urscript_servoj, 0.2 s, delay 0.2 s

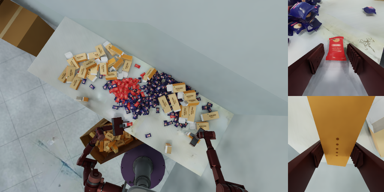R joints 49 87 98 72 -25 58 -52, 483 -327 86, -20 -24 -95, 93 -36 -11, 40. L joints 60 62 -79 -110 -67 71 45, 418 300 16, 33 -72 -61, -91 -41 0, 43. Camera 585 188 1441, 10 3 -99, 29 -96 0
servoj([0.8466, 1.5239, 1.7037, 1.2644, -0.4409, 1.0195, -0.9028]) # right
rq_move(143) # right
servoj([1.0391, 1.0827, -1.3729, -1.9160, -1.1756, 1.2450, 0.7917]) # left
rq_move(137) # left

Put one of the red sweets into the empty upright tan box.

rq_move(149) # right
servoj([1.0367, 1.0827, -1.3744, -1.9136, -1.1783, 1.2486, 0.7887]) # left
rq_move(181) # left
